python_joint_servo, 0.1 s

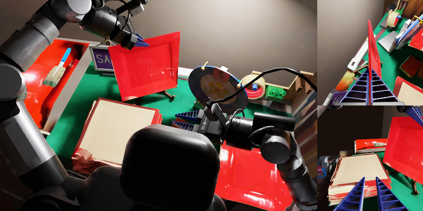R joints -32 -53 2 -132 -109 57 -117, 311 -2 203, 14 98 -17, 99 -14 0, 25. L joints 44 146 65 -66 157 62 137, 530 151 287, 42 -64 -65, -85 -53 -3, 6. Camera -76 -40 843, 55 13 -83, 24 -97 0
right.servo_j([-0.565, -0.932, 0.033, -2.296, -1.896, 0.987, -2.034])
right.gripper.move(0.025)
left.servo_j([0.773, 2.541, 1.141, -1.160, 2.749, 1.078, 2.390])
left.gripper.move(0.006)

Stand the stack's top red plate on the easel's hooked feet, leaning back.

right.gripper.move(0.024)
left.servo_j([0.777, 2.529, 1.145, -1.194, 2.743, 1.045, 2.399])
left.gripper.move(0.000)
